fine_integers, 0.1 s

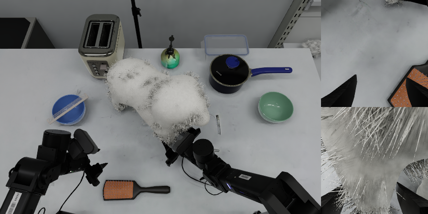R 314 -21 61, 65 68 -33, 72 -69 0, 63. L 205 197 164, 33 -45 -83, -78 -62 3, 55. Camera 19 -19 895, 45 3 -89, 1 -100 -3
31406,-2115,6121,-20657,-8878,-14631,6310,20483,19726,16414,24952,-11906,7464,5548

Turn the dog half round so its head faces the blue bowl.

30933,-1284,6023,-22262,-6636,-15668,2305,22345,22718,17509,25477,-10413,8278,5576
